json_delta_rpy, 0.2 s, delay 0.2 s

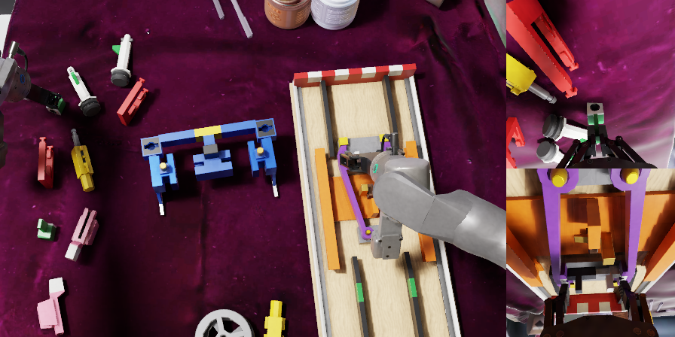R 511 -161 57, 49 7 -87, -14 99 0, 63. L 584 395 48, 25 -7 -96, 28 96 0, 5. Camera 126 13 1113, 32 2 -95, 6 -100 0

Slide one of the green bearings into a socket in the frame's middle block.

{"right": {"position": {"x": -6.4, "y": -0.8, "z": 11.0}, "rotation": {"roll": 0.0, "pitch": 0.0, "yaw": 0.4}, "grip": 0.88}, "left": {"position": {"x": 0.5, "y": -0.8, "z": 12.8}, "rotation": {"roll": 0.0, "pitch": 0.1, "yaw": -0.5}, "grip": 0.00}}
